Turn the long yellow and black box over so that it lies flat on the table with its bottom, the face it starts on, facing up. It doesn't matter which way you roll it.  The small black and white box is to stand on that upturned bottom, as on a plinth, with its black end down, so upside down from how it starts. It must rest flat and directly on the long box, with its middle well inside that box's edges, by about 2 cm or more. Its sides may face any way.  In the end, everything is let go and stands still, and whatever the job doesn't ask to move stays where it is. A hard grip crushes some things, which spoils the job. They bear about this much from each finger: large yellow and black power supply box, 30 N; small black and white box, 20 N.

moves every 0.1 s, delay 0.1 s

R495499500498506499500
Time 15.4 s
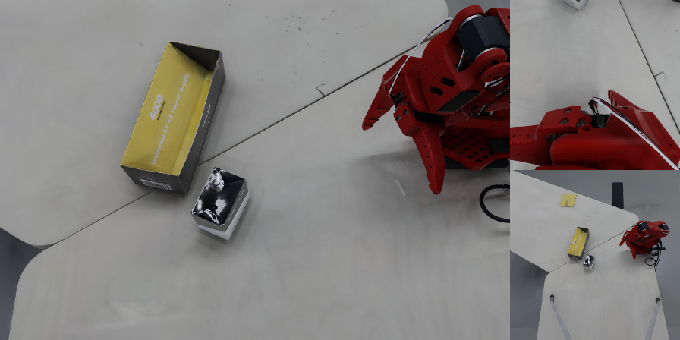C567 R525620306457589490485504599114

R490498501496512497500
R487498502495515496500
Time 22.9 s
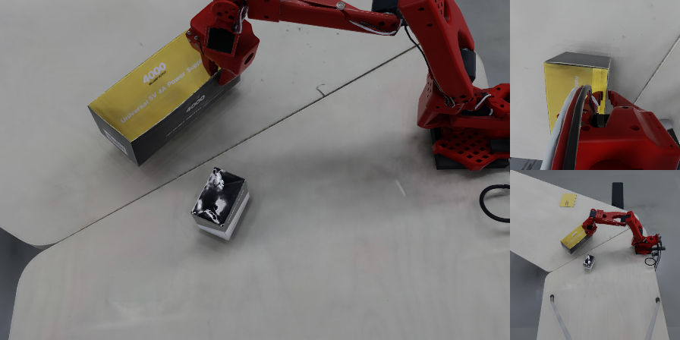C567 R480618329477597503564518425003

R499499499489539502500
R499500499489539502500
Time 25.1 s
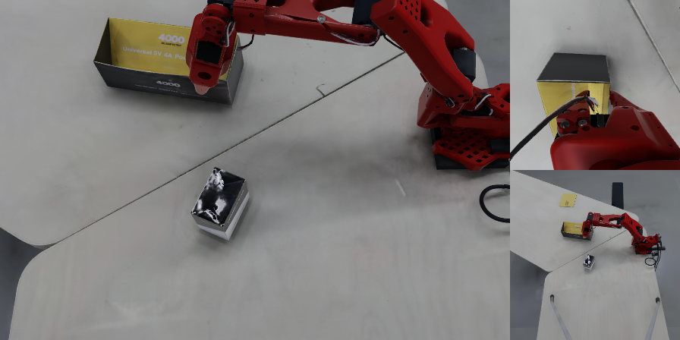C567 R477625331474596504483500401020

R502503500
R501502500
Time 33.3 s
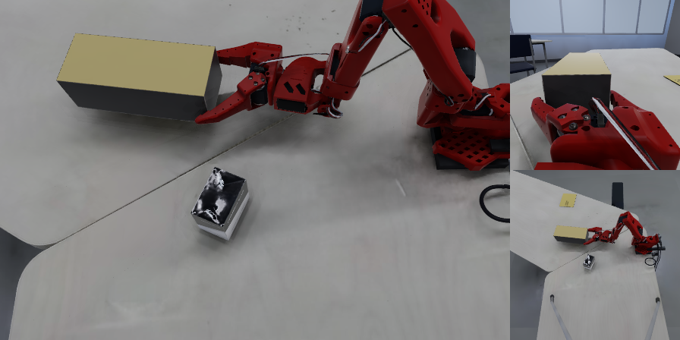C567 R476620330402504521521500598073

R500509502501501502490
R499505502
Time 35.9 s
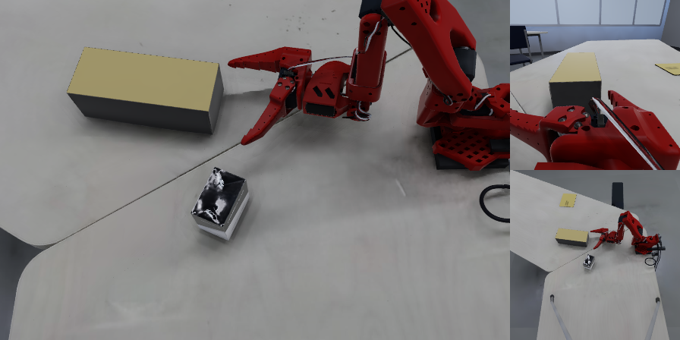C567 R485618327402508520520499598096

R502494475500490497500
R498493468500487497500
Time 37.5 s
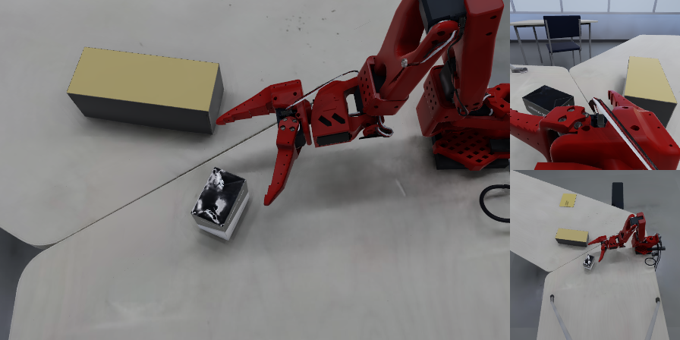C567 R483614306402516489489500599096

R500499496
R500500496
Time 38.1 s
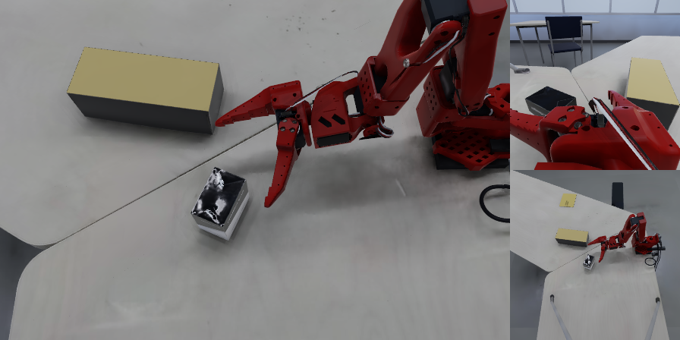C567 R483614305402516488488500599096

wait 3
R497515498
R493529496
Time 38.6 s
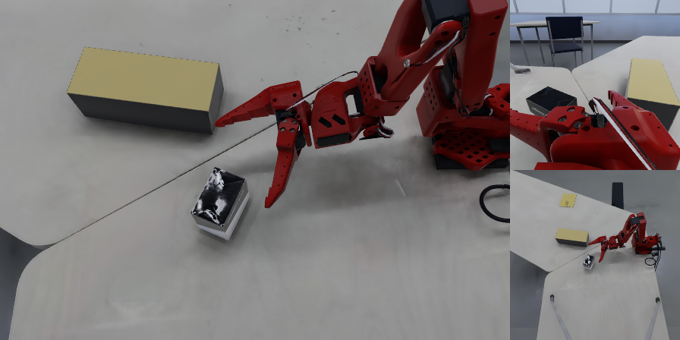C567 R482615304402514488487500599096

R495525497
R494517495500499501500
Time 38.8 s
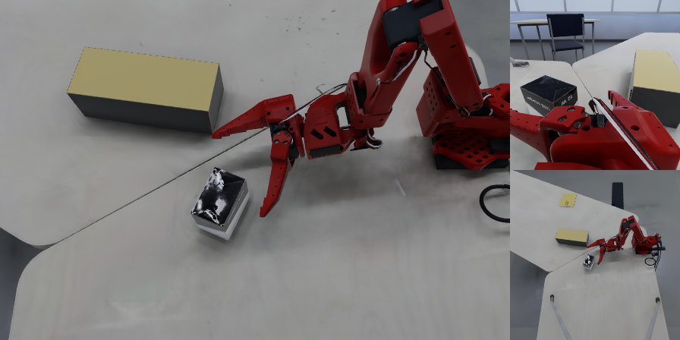C567 R481621304402517487487500599096

R491519493500498501500
R492516493500498500500
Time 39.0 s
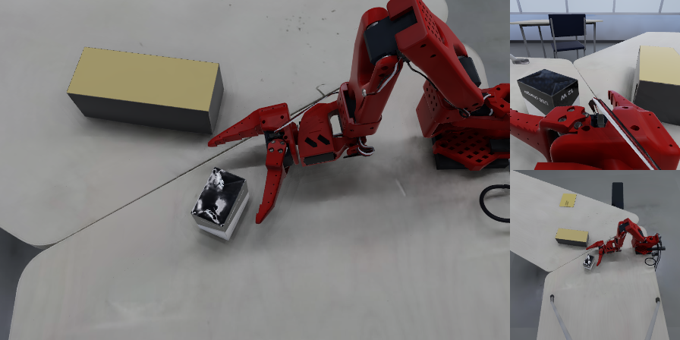C567 R479625302402516485485500599096

R493508493500498500500
R497505496500499500495
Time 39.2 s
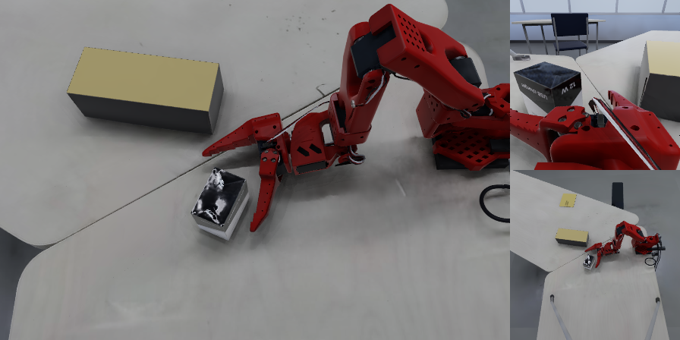C567 R477626301402513483483500599096

R500503500500500499495
R501503501500500499490
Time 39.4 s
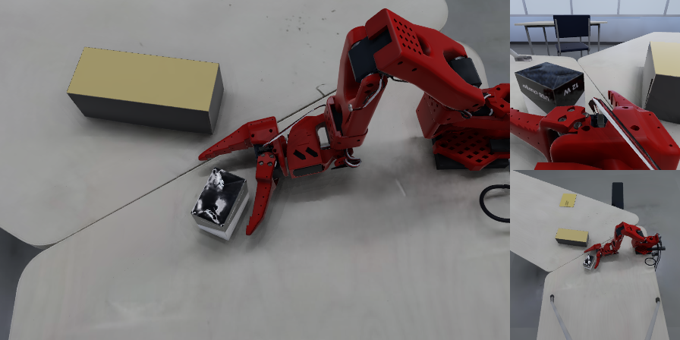C567 R477627300402514483483500599092

R500501501500500500490
R501501501500500499490
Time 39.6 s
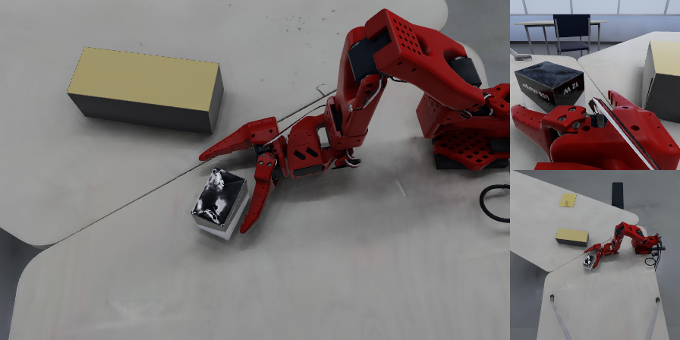C567 R477627300402514483483500599085

R500501501500500500490
R500501501500500500490
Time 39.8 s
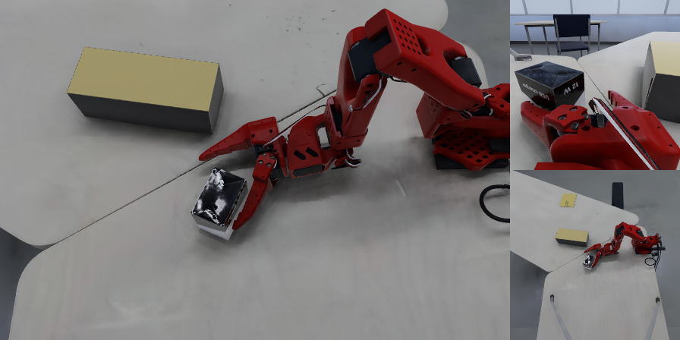C567 R477626300402514483483500599079

R501501500500500499490
R501501500500500499490
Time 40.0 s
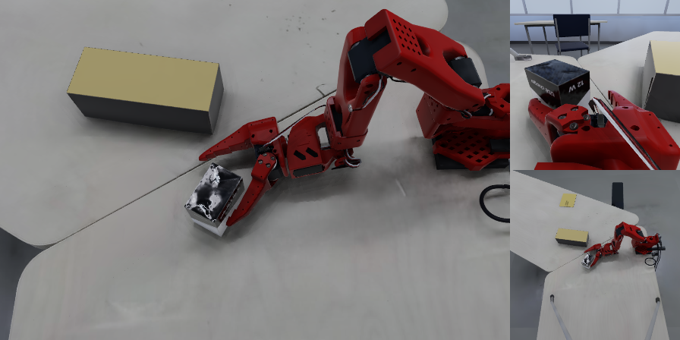C567 R477627300402514483483500599072

R500501500500500500490
R500500500500500500490
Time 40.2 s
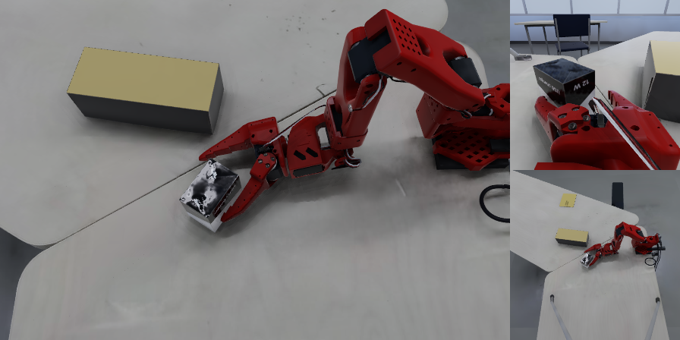C567 R477627300402514483483500599065

R500500500500500500490
R500500500500500500490
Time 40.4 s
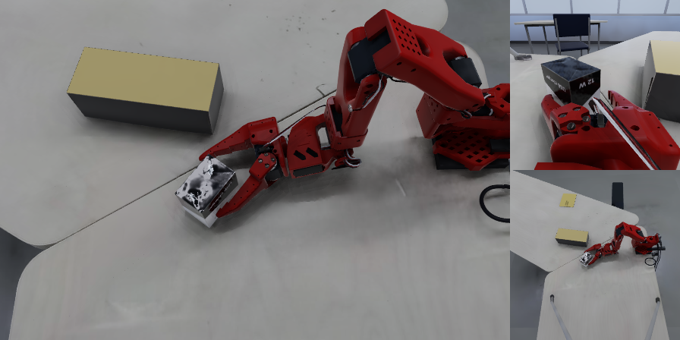C567 R477627300402514483483500599058

R500500500500500500490
R500501500500500500490
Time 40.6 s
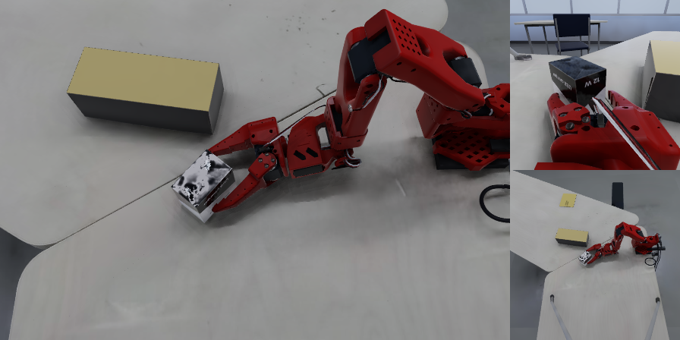C567 R477627300402514483483500599052

R500500500500500500490
R500500500500500500490
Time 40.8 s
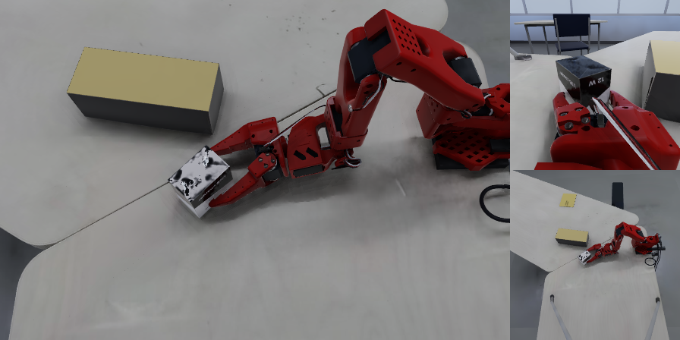C567 R477627300402514483483500599045

R500500500500500500490
R500500500500500500490
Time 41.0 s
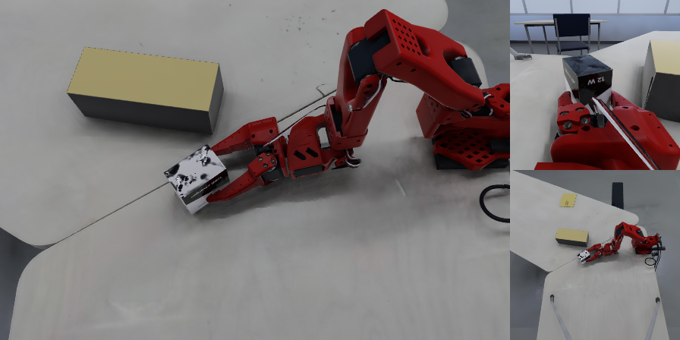C567 R477627300402514483483500599039

R500500500500500500490
R500500500500500500490
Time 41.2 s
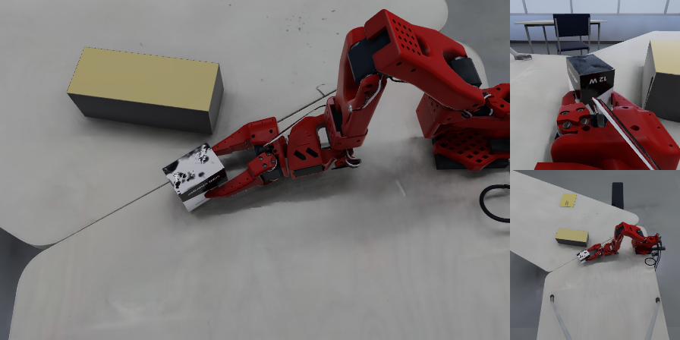C567 R477627300402514483483500599036

R500500500500500500495
R500500500500500500495
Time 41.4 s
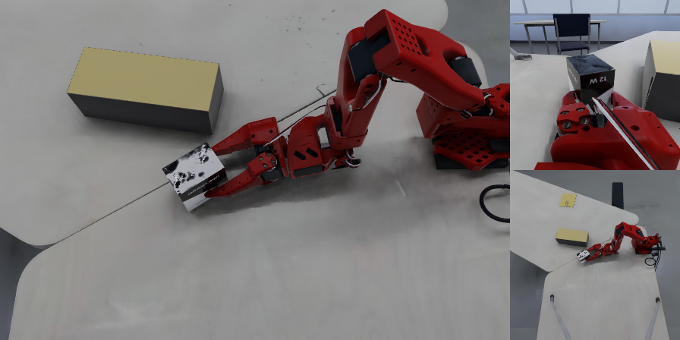C567 R477627300402514483483500599036

R499495500500500500495
R499491500500500500505
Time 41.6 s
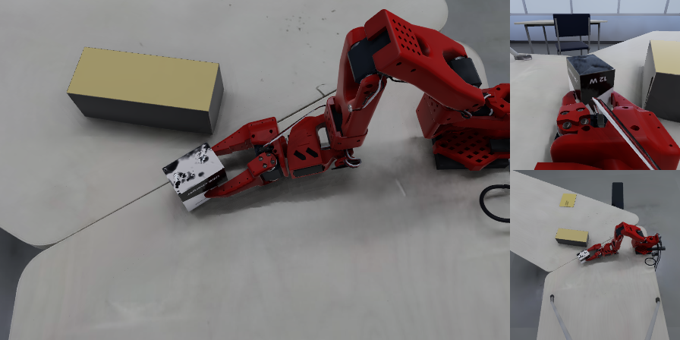C567 R477627300403515483483500599036

R497478500499500505500
R495466499498500510500
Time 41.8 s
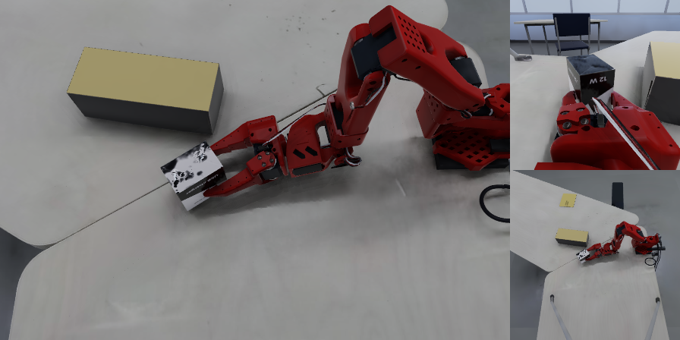C567 R477623300402512483483500599036

R497478500499500507500
R500495500
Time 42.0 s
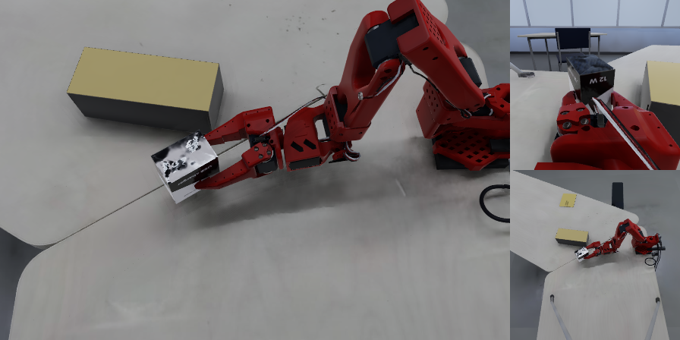C567 R476617300402505483483500599036

hold
hold
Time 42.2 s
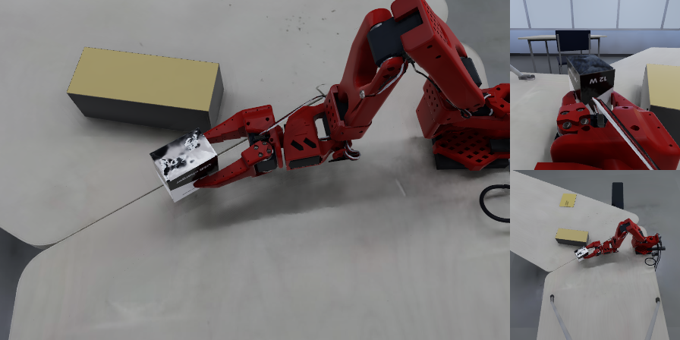C567 R476617300402505483483500599036

hold
R493490513500505502500
R486480525499510504500
R485478530499511506500
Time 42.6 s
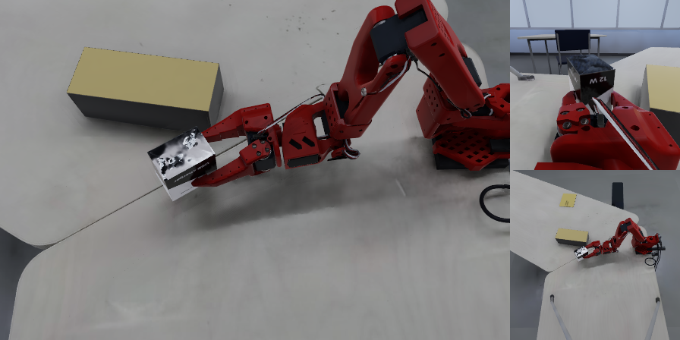C567 R474615303401505487487500599036

R487480532500511506500
R488482530500511505500
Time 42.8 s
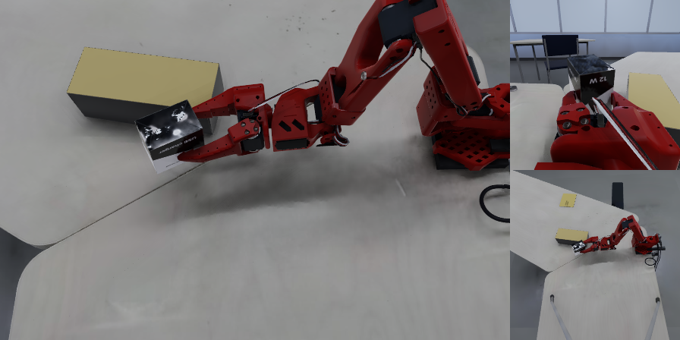C567 R471611310400502495495500600036

R490482531500511506500
R493485530500510506500
